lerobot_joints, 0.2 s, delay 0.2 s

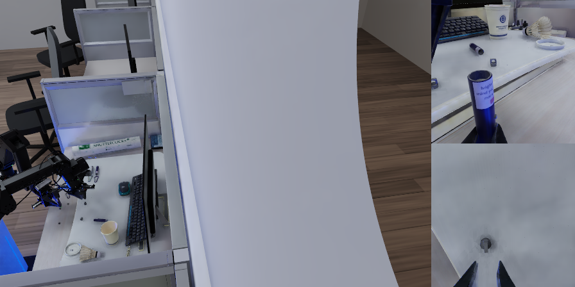R joints 32 143 148 -82 1 -41, 446 -24 104, 15 9 -98, 95 -30 12, 16. L joints -42 123 31 91 1 2, 327 -16 71, 71 -70 -6, -70 -71 1, 12. Camera 874 -1278 1305, 13 79 -60, 99 -16 0
{"right_j1.pos": 32.3, "right_j2.pos": 143.4, "right_j3.pos": 147.5, "right_j4.pos": -81.6, "right_j5.pos": 1.2, "right_j6.pos": -40.8, "right_grip.pos": 18, "left_j1.pos": -42.4, "left_j2.pos": 123.2, "left_j3.pos": 31.0, "left_j4.pos": 90.8, "left_j5.pos": 1.1, "left_j6.pos": 2.5, "left_grip.pos": 13}

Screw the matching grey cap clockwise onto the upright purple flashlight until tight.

{"right_j1.pos": 32.3, "right_j2.pos": 143.6, "right_j3.pos": 147.4, "right_j4.pos": -81.3, "right_j5.pos": 1.0, "right_j6.pos": -40.8, "right_grip.pos": 17, "left_j1.pos": -42.4, "left_j2.pos": 123.2, "left_j3.pos": 31.0, "left_j4.pos": 90.8, "left_j5.pos": 1.1, "left_j6.pos": 2.5, "left_grip.pos": 0}
